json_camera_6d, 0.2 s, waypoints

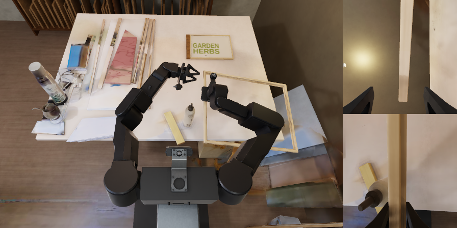R 180 -88 1112, -20 10 98, 98 12 18, 17. L 134 -205 1146, 97 19 13, -19 38 91, 55. Camera 1208, 2 -49 -87
{"right": {"position": [0.180, -0.088, 1.112], "rotation": [0.103, -0.987, 0.121, 0.975, 0.124, 0.183], "gripper": 0.017}, "left": {"position": [0.134, -0.205, 1.146], "rotation": [-0.122, 0.906, -0.406, -0.191, 0.380, 0.905], "gripper": 0.055}}

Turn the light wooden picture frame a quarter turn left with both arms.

{"right": {"position": [0.181, -0.083, 1.102], "rotation": [0.105, -0.987, 0.120, 0.976, 0.125, 0.179], "gripper": 0.000}, "left": {"position": [0.137, -0.211, 1.150], "rotation": [-0.130, 0.911, -0.391, -0.210, 0.360, 0.909], "gripper": 0.054}}
